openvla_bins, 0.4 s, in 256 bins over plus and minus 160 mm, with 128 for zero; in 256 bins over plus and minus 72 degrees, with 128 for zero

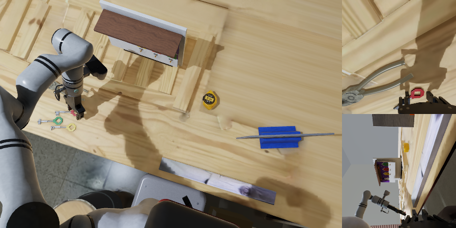R 50 282 723, -47 -85 25, 3 27 96, 17. L -346 -9 801, -32 50 81, 69 71 -17, 43. Camera 794, 0 -22 -97

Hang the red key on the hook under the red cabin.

128 128 128 128 128 128 71 128 128 127 128 128 128 60
